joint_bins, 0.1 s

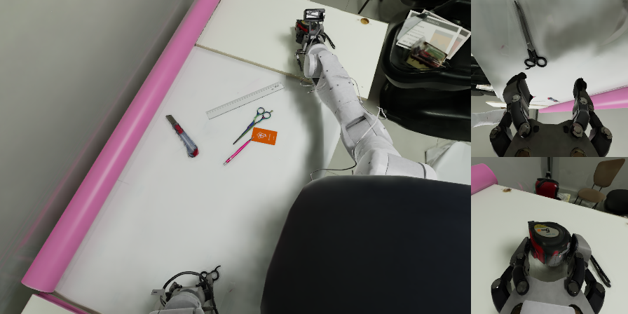R joints -82 -45 128 -52 -53 14 9, 295 -909 56, 40 -88 -27, -91 -41 0, 75. L joints 169 44 -160 -126 -175 -18 53, 309 84 69, 14 -26 -95, 88 48 0, 83. Camera 211 23 917, 15 -35 -92, -92 -39 0

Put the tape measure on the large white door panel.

129 128 128 129 128 127 126 73 128 128 128 128 128 128 128 178
